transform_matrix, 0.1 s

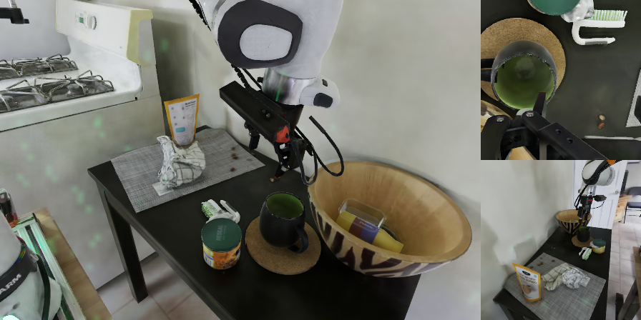R 479 -133 201, 4 19 -98, 15 97 20, 89. Camera 92 -423 513, 61 58 -54, 71 -70 5
matrix: -0.989 0.145 0.040 0.479 0.150 0.969 0.194 -0.133 -0.011 0.198 -0.980 0.201; gripper: 0.089

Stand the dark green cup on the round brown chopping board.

matrix: -0.988 0.154 0.028 0.470 0.157 0.970 0.186 -0.132 0.001 0.188 -0.982 0.205
